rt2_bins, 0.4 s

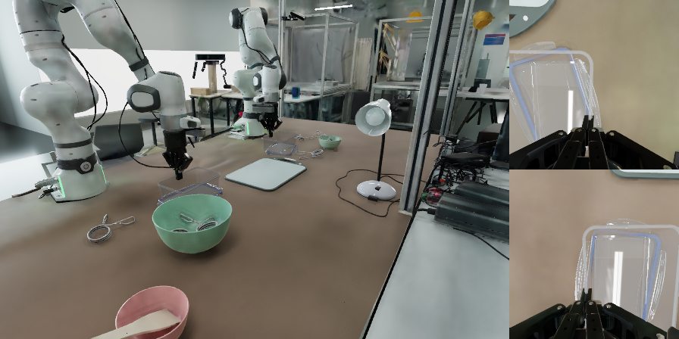R 287 -325 70, 0 0 -100, 100 6 0, 2. L 242 351 75, 1 0 -100, -100 -6 -1, 2. Camera 1078 -961 465, -55 76 -36, 81 58 -1

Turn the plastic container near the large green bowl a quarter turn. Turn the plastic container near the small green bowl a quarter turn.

0 128 128 128 128 128 128 254 135 123 128 129 128 152 255
